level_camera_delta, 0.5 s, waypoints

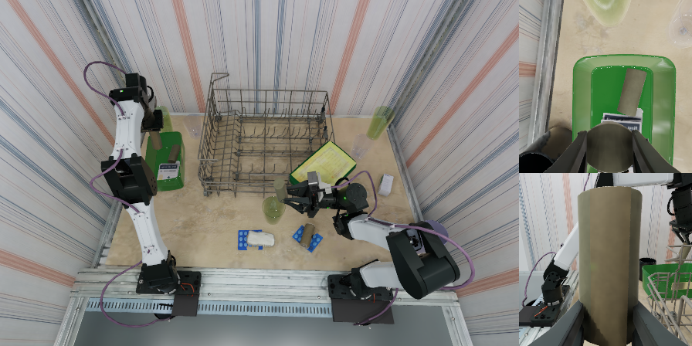R 70 692 361, -99 -13 1, 1 2 100, 29. L -391 752 668, -13 93 35, 98 8 16, 29. Camera 952, 0 84 54, 100 0 0

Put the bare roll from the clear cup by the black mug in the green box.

R500500500500500500493 L496507494496501500490
